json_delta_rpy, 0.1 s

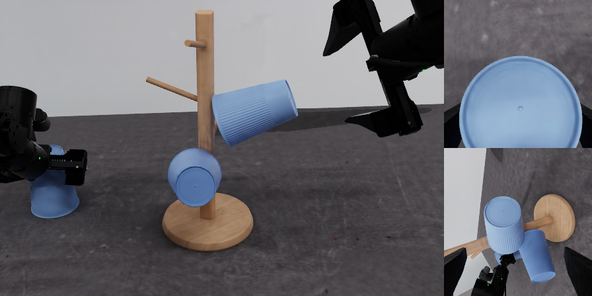R 263 -181 300, 70 36 -62, -56 -25 -79, 87. L 474 259 63, 71 -10 -69, -14 -99 0, 86. Camera -330 21 531, 88 -7 -47, -8 -100 0

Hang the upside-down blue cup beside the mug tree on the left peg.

{"right": {"grip": 1.00}, "left": {"position": {"x": 0.1, "y": 0.1, "z": 0.5}, "rotation": {"roll": 0.0, "pitch": -0.2, "yaw": 0.0}, "grip": 0.52}}
